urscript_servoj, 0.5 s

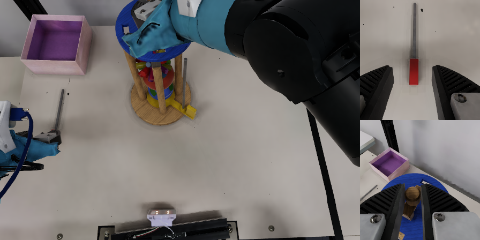R joints 34 89 -94 0 43 0, 394 -8 339, 68 49 -55, 58 -81 0, 20. L joints -2 70 -28 -3 20 2, 286 273 67, 55 -4 -83, -2 -100 3, 47. Camera 118 -34 622, 33 -2 -94, -4 -100 1
servoj([0.5982, 1.5520, -1.6389, -0.0054, 0.7474, -0.0006]) # right
rq_move(202) # right
servoj([-0.0424, 1.2230, -0.4964, -0.0593, 0.3422, 0.0411]) # left
rq_move(128) # left

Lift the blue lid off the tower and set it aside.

servoj([0.4972, 1.3519, -1.4307, -0.0029, 0.7358, -0.0018]) # right
rq_move(255) # right
rq_move(126) # left
